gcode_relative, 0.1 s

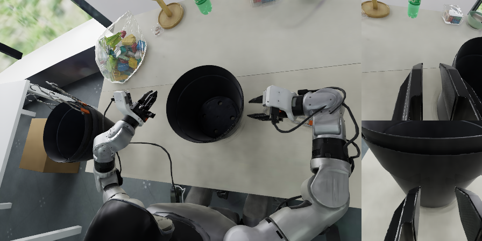R 328 -116 137, 3 95 -31, 100 -3 0, 34. L 359 175 212, 89 -24 -38, -16 -96 23, 16. Camera 155 -204 718, 20 46 -87, 13 -89 -44

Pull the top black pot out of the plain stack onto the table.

T2 G91 G1 X1.6 Y-5.5 Z-1.1 A0.3 B0.1 C-0.7 S16.7
